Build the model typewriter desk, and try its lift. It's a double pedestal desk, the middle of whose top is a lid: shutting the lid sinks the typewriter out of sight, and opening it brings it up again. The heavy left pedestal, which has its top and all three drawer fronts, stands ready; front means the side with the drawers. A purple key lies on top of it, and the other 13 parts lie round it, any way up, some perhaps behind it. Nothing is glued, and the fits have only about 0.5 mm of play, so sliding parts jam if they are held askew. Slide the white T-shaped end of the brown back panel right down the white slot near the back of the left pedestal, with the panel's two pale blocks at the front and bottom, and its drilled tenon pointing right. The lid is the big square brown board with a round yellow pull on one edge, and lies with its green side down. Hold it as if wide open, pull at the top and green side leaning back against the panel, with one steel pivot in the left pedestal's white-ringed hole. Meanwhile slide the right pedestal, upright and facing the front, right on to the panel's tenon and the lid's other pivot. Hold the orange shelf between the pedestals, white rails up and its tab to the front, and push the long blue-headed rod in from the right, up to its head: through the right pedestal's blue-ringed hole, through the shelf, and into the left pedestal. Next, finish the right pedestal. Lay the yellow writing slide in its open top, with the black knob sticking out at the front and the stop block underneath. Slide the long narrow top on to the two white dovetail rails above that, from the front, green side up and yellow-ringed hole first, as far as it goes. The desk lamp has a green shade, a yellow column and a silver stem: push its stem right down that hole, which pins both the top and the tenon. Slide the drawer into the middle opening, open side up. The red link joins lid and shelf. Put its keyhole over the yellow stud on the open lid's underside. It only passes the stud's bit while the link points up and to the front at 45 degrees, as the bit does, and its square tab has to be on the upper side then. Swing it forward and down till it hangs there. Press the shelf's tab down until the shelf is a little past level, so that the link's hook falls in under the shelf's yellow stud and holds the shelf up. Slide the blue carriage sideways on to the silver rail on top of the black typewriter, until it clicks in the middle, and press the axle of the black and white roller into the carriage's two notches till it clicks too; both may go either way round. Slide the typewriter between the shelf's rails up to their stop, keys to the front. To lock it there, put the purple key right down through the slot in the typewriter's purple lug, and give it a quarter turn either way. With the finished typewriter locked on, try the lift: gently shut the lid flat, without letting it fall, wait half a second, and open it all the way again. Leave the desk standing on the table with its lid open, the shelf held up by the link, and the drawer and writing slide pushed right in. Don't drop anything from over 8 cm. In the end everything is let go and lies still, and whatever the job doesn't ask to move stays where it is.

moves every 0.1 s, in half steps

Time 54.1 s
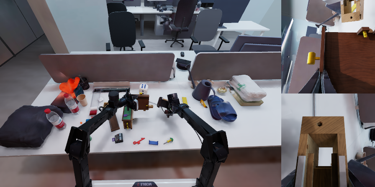C547 R559683394507573568533433567062 L500662394577519561499596472006

R482512472496534533490
R482512474496532533490
R482512474496532533490
R482514472496534533490
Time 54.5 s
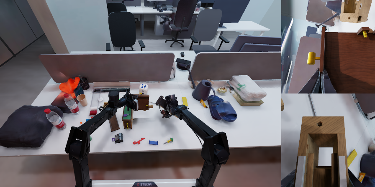C547 R556683390504574567558443559062 L500662394577519561499596472006

R480516472496534533490
R480516472496534531490
R480516474496534531490
R483516476496534531490
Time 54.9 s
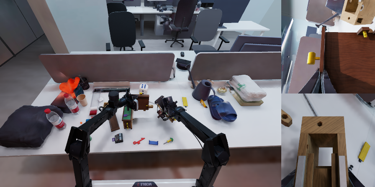C547 R551685386502575566576456548062 L500662394577519561499596472006

R483518476496534531490
R483520476496534531490
R479520479496534531490
R479520483496534531490
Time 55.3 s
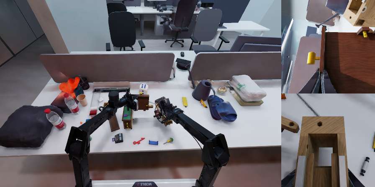C547 R546687382499576565592475530062 L500662394577519561499596472006

R482520484496534529490
R486522488495530525490
R490522489497524519490
R491526491496522515490
